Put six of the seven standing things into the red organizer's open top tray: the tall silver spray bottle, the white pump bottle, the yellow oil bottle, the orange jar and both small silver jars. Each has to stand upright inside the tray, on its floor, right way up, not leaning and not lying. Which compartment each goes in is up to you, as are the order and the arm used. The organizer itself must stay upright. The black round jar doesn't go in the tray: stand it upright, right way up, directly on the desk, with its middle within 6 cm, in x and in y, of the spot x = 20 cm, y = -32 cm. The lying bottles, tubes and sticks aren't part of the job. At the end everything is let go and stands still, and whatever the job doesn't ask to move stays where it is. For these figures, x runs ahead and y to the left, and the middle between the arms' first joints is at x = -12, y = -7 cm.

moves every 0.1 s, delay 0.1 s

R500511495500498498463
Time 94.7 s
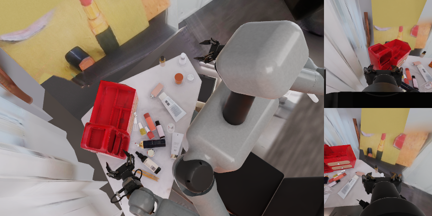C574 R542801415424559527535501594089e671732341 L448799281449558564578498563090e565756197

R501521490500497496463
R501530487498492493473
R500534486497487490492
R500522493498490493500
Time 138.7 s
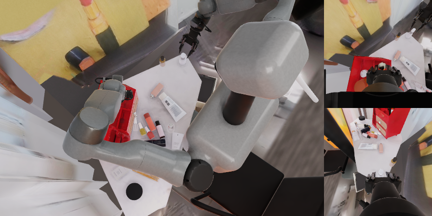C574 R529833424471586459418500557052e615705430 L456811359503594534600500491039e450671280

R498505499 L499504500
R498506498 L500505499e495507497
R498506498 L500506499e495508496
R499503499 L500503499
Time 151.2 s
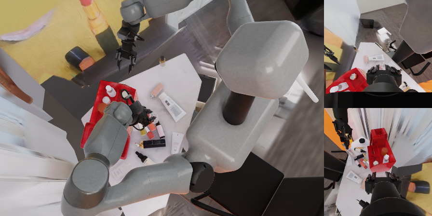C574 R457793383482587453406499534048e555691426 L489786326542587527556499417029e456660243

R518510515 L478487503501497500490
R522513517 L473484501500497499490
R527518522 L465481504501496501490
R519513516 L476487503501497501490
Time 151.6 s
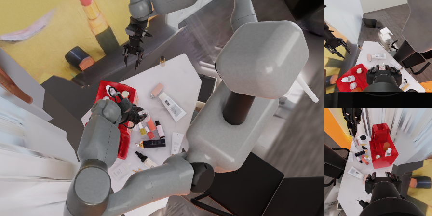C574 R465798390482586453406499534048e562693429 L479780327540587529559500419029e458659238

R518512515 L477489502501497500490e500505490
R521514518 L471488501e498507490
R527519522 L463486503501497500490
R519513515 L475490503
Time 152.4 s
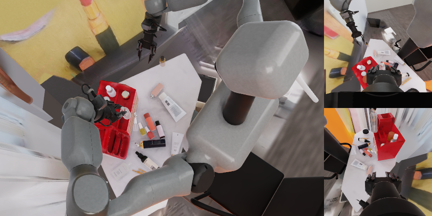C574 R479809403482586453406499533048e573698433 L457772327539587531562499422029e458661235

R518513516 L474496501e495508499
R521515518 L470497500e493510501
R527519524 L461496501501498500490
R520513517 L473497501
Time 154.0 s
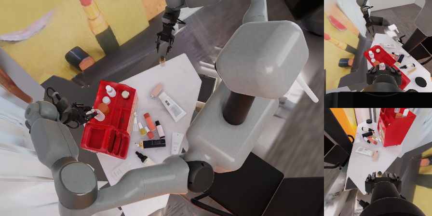C574 R500825422482586452406500534048e584705435 L429778326539587531564499423029e450670242

R505504505 L497503499
R505504504 L497503500
R504503503 L498502500
R503502502 Le499503496
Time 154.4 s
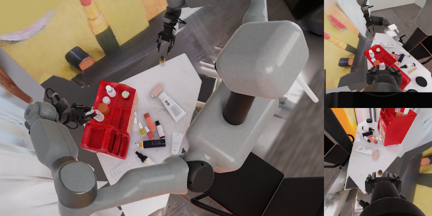C574 R501826423482586453406500534048e584706435 L428779326539587531564499423029e449671243

R502501501
R501501501
hold
hold
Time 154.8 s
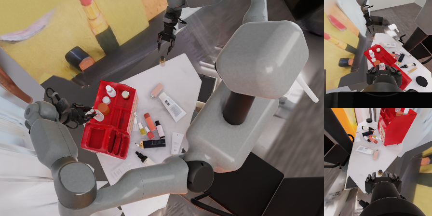C574 R501827423482586453406500534048e584706435 L428779326539587531564499423029e449672243

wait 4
R500508498 L500510500
R499515496 L500517499
R500516495 L501517498
R499513494 L500514499
R498511495 L500513499
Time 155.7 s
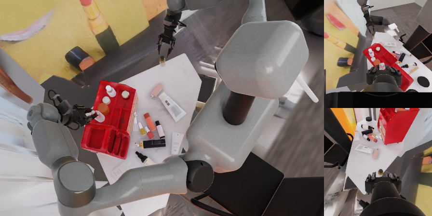C574 R501832422482586453406499535048e582708435 L427785326539587532564500423029e448674243

R498509495 L500512499
R498507496 L500509499
R499506496 L500508499
R499505497 L500507500
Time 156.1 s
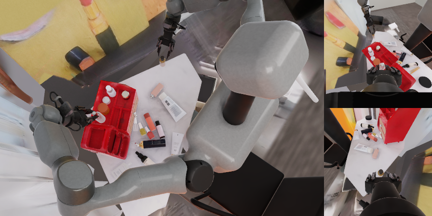C574 R500835421482586453406500535048e580709435 L427788326539587532564500423029e447676244

R499505497 L500507500
R498506497 L500507500
R498505497 L500506499
R499502497 L500504499
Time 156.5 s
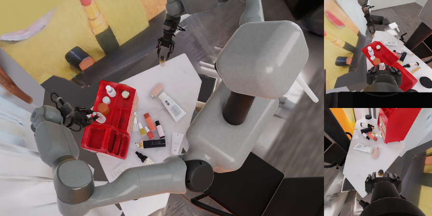C574 R500837420482586453406500535048e580710435 L427790326539586532564499423029e446677244

hold
hold
hold
R499500499500500500460 L500501500500500500523
R499500499500500500460 L500500500500500500523
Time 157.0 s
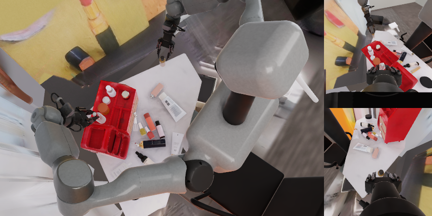C574 R500837420482586453406500534037e579710435 L427791326539587532564499423030e446677245

R499500499500499500463 L500500500500500500520
R500500499500500500472 L500500500500500500506
R500500500500500500472
R500500500500500500472
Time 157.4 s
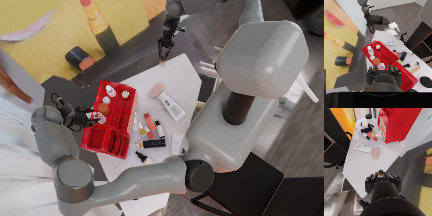C574 R500837420482586453406500534029e579710435 L427791325539587532564500423051e446676244

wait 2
R500491501 L499488499
R500481501 L497476498
R498469498 L496464495500499501500
R496462495 L496459490
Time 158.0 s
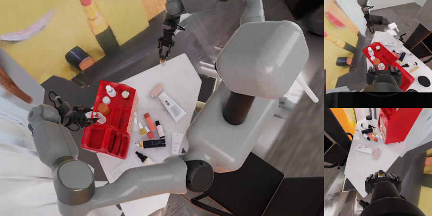C574 R500832419483587453406500534029e582707435 L426783324538587531564499423051e449674241

R492463489 L502467481501495500500
R490468486 L507479472501492500500e517496456
R490471482500499501490 L511485467500491500500
R493481489 L508490481500495500500
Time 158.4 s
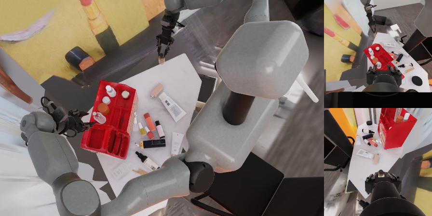C574 R498819414483587453406500534029e586702434 L428772314534587535571500430051e455670228

R491482487 L509497480500494500500
R491481484500499500490 L512503471499491500500
R489476478 L515504465500489499500
R491482485 L512501478500493499500
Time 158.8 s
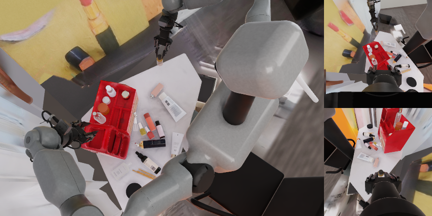C574 R495813409483587453406500534029e586699434 L431772303529588538579500439051e462673214

R491483484499498501490 L511505480501492500500
R490482481 L512509473500490500500e523529456
R487479477500498501490 L517512468500489499500e528540451
R491484483 L513506482501493499500
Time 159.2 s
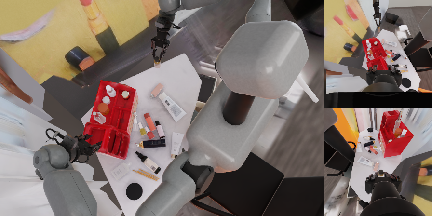C574 R492806402484586452405500532029e585697434 L435776292523588541587500451051e471680199

R491485483 L513508484502493499500
R490483481500498500490 L513514475501490500500
R487480476 L517518472501489499500
R490485483 L512511480500493499500
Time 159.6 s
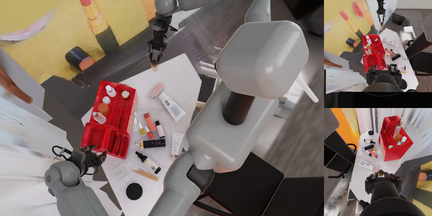C574 R489800394485586452405500531029e583694433 L440780284518587546593500463051e481684190

R491486482500498501490 L512513480500492499500
R489484480500498500490 L514517478501490500500
R487481475500497501490 L518520471500489499500
R490486483501497501490 L515514481500493498500
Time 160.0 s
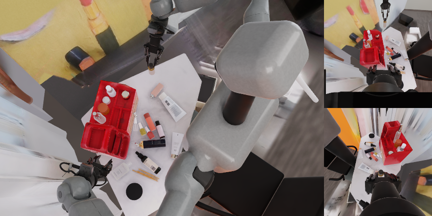C574 R485795387486586451404500528029e580692432 L444786274511587549597501476051e490674189

R491487482500497500490 L514515482501493499500
R489485479500497500490 L514519481502490500500
R487482475500497501490 L519523475501488498500
R491487482 L515516484501493498500
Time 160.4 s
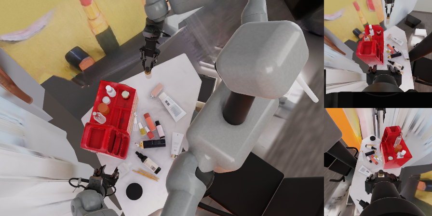C574 R481789379487586451403500525029e575689431 L449794266505586551599501489051e496668190

R490489482500497500490 L513516484501493499500
R488487479500497500490 L513520481502490500500
R485484475501496501490 L519525476502489499500
R490489483501497501490 L515517484502493499500
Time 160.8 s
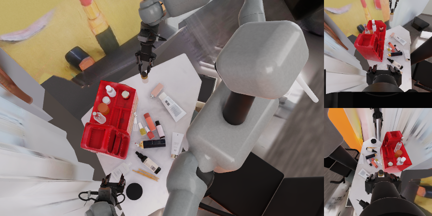C574 R478786373489586451403500522029e570687430 L453800260499584554600501500051e498666190

R489491481500497500490 L514518485502492499500
R487491478500497500490 L513522483503490500500
R484488473500495500490 L519527478503489498500
R488492481500497500490 L514519486502493498500
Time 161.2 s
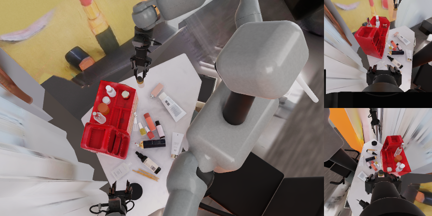C574 R473781363491586450401500517029e563685427 L459809252491582557599501515051e497667190

R487496482500497500490e482502495 L513520485501493499500
R484498479500497500490 L512524483503491501500
R481498474500496500490 L518529479503489499500
R487498481500497500490 L513521485502492499500
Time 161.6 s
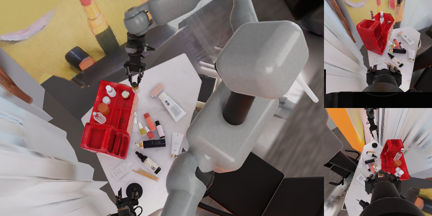C574 R468780357493586450401500514029e556685425 L462817246484580558597501526051e494670189

R486504484500497501490 L512521486502494500500
R483509485 L512524483502493501500
R483510483500497500490 L515526481502492499500
R486508485 L512521485502494499500
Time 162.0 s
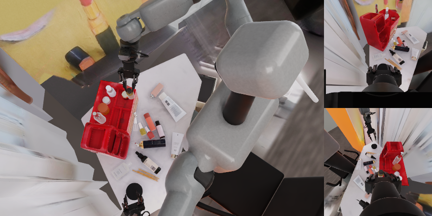C574 R462783350495586450401500510029e547686421 L467827239476577559592500538051e489678187

R490508490 L509518488501497499500
R494508494 L507515490
R496507497 L506512492
R496506498 L505510494500499500500
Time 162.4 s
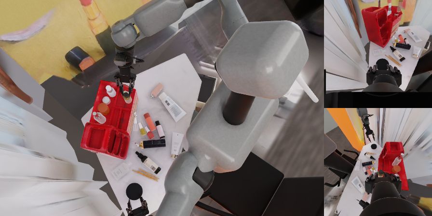C574 R459785347496586450400500509029e542688419 L469832235474577559591500541051e487684187

R496505498 L504508496e503509496
R497505498 L504507497e505507495
R498504499 L502506498
R498504499 L503506499
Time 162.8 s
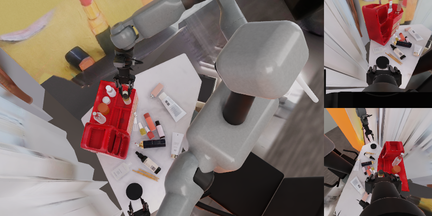C574 R459787346496586450400500509029e541689419 L471835233473577558591500542051e487686185

R497503499 L503505499
R497503499 L502505499
R498502500 L502503500
L502502501e503503497
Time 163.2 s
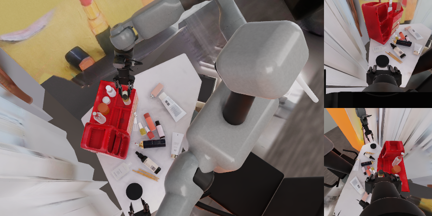C574 R458789346496586450400500509029e540689418 L471836231473577558591500542051e486688185

L501501502e504502497
hold
hold
hold
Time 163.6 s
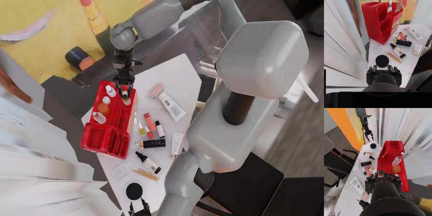C574 R458789346495586450400500509029e540689418 L472837232474577558591500542051e487689185

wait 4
L500500500500500500539
L500500500500500500539
L500500500500500500528
L500500500500500500509
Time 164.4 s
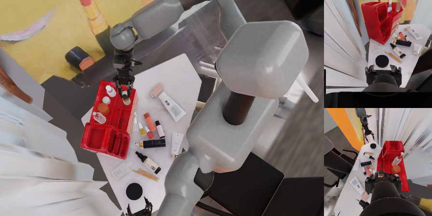C574 R458789346495586450400500509029e540690418 L471837232474577558591500542089e487689185

hold
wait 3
R499507500 L499507505
R497515501 L497513511
R499519500 L495516517
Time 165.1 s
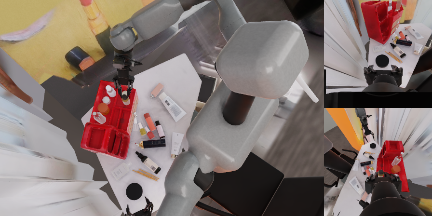C574 R457791346495586450400499509029e540691418 L471839234474577558591500541089e486691185

R501517500 L493515515
R501513499 L492512513
R501508500 L494508509
R501506500 L495507508
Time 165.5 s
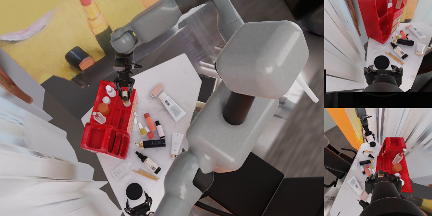C574 R457797346495586450400500509029e538693418 L469844238474577558591499541089e483696185

R500506500 L496507508
R500506500 L496506508
R500505500 L496505506
R500504500 L496503505
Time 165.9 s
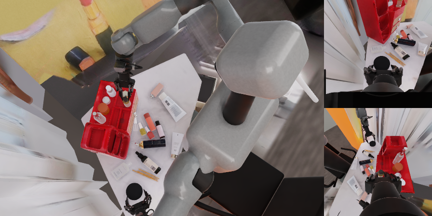C574 R457799346495586450400500509029e538695418 L469846240474577558591499541089e482699185

R500504500 L496503505
R500504499 L496504505
R501504499 L496505506
R501503500 L497503505
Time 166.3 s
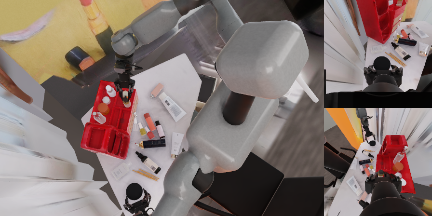C574 R457800346495586450400500509029e537695418 L468848242474577558591499541089e481700185

L497501503
L498500502
L498500502
L498500502
L498500502
hold
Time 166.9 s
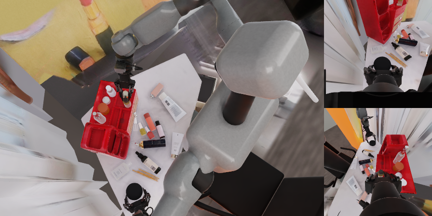C574 R457801346495586450400500509029e537696418 L467848242474577558591500542089e481701185

hold
hold
hold
R500500500500500500540 L500500500500500500460
R500500500500500500540 L500500500500500500460
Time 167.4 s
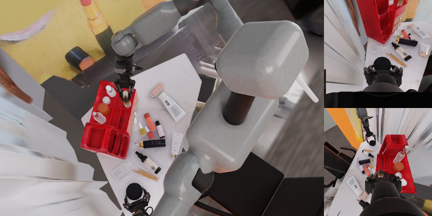C574 R457801346495586450400500509033e537696418 L467848242474577558591500542082e481701185

R500500500500500500540 L500500500500500500460
R500500500500500500536 L500500500500500500460
R500500500500500500522 L500500500500500500460
R500500500500500500512
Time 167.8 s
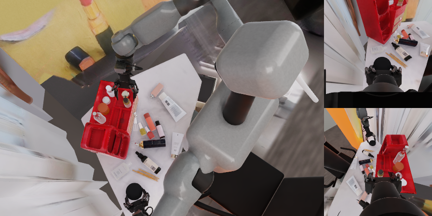C574 R457801346495586450400500509086e537696418 L467848242474577558591500542082e481701185

hold
hold
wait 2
R500494500 L500489500
R500488500 L500477500
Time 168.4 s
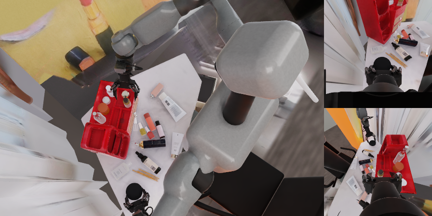C574 R457800346495586450400500509088e537695418 L467848242474577558591499542082e481700185

R500481500 L502472511
R500478501 L505473523
R502479505 L507478534
R504482508500499500500 L507484535501501501490
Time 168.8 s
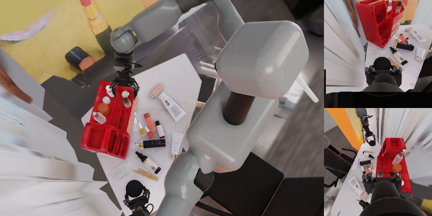C574 R457793347495586450400500508088e539692418 L468838249473577557591500542082e486693184

R505484510 L509486538
R502489506 L506491524
R504490509500498500500 L507492525501502500490
R509488512500496500500 L508493530500503500490
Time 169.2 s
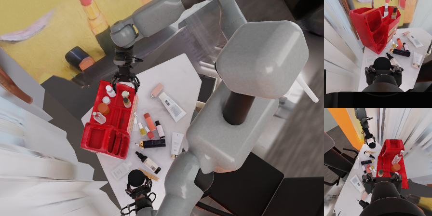C574 R459789349497586450400500507088e542689419 L470834259474577558591500541082e486692184

R508486518500497501500 L510490540502503500490
R505491513 L507493526
R506494513501499500500 L508494525501502500490e491506503
R510493516501497499500 L508495530500503500490e489511504
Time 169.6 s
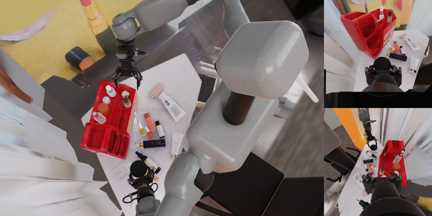C574 R462784355498586450400500503088e546688421 L473832270475577558592501538082e484696184

R512491519500496500500 L512493539501503499490
R506494514 L508495524
R507495514500499500500 L508495525501502500490
R510495516500498500500 L508497530500503500490
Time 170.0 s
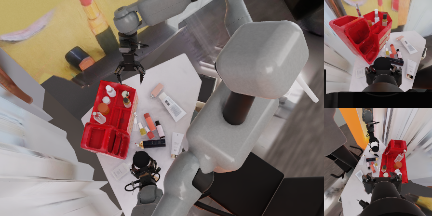C574 R466782360501586449400500498088e550687423 L476831281477578559594501535082e481702186

R512494521500498500500 L511494540502504500490
R507496514 L507495524502503500490
R507496514501499500500e506492500 L508496523501503500490
R511496516501497500500e508491500 L508497529500504500490
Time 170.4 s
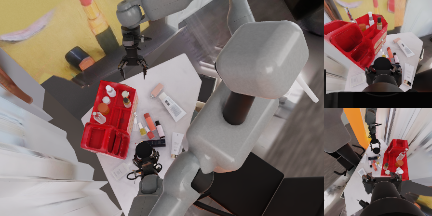C574 R469780366502586449400500495088e553686424 L479830292480577560595501531082e477709187

R512495520 L511495540501505499490
R507497514 L506496524
R508497514500499500500 L506496524501503500490
R511496517 L508498529500504501490
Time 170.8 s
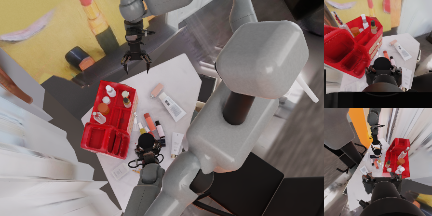C574 R473779371504586450400500492088e556684425 L482829303484577561596500526082e473717190

R512496521500499500500e511491501 L511496539502506501490
R508497514e506489498 L508497524501504500490
R508497515 L506498523501504500490
R511497517 L507499529500505500490
